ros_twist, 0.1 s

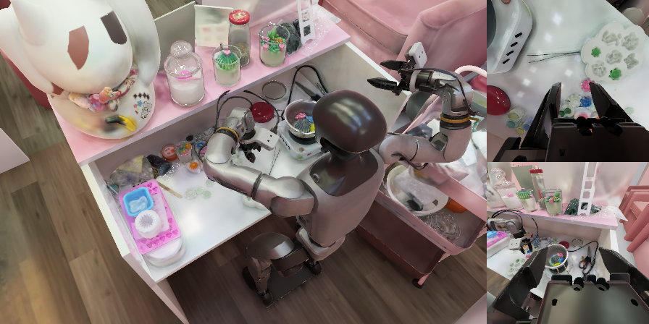R 165 -280 331, 88 36 -31, 36 -93 -5, 82. L 257 50 80, -21 -18 -96, -54 84 -3, 42. Camera -235 423 1005, 45 -30 -84, -55 -84 1

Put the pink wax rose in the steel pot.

right_twist: {linear: {x: 0.000, y: 0.000, z: 0.000}, angular: {x: 0.00, y: 0.00, z: 0.00}}
right_gripper: {position: 0.082}
left_twist: {linear: {x: 0.003, y: 0.054, z: -0.039}, angular: {x: 0.03, y: 0.05, z: -0.12}}
left_gripper: {position: 0.043}
